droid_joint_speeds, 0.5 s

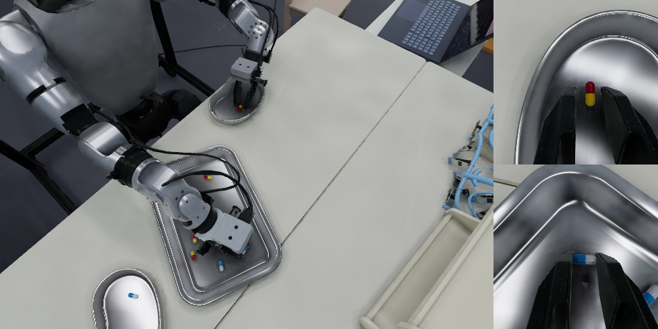R joints -60 -10 -2 42 7 56 5, 440 -110 13, 68 14 -72, 19 -98 -1, 18. L joints 0 61 -6 -15 -18 19 -61, 206 161 16, 20 -67 -72, -96 -29 1, 19. Camera 503 -177 563, -28 35 -89, 77 64 1

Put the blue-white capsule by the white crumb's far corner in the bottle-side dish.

[0.00, -0.02, -0.03, -0.42, 0.03, 0.43, -0.03, 0.84, 0.02, 0.15, 0.20, -0.21, -0.18, 0.22, -0.06, 0.76]
